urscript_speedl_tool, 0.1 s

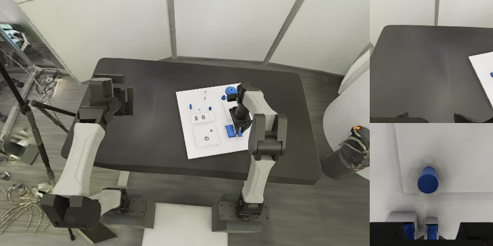R 261 908 435, 1 100 0, 99 -1 16, 23. L -245 702 444, 3 66 75, 100 1 -5, 73. Camera 934, 0 88 47, 100 0 0

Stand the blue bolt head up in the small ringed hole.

speedl(in_tool([0.007, 0.002, -0.052, -0.01, 0.03, 0.00]), a=5) # right
rq_move(178) # right
speedl(in_tool([0.000, 0.000, 0.000, 0.00, 0.00, 0.00]), a=5) # left
rq_move(4) # left
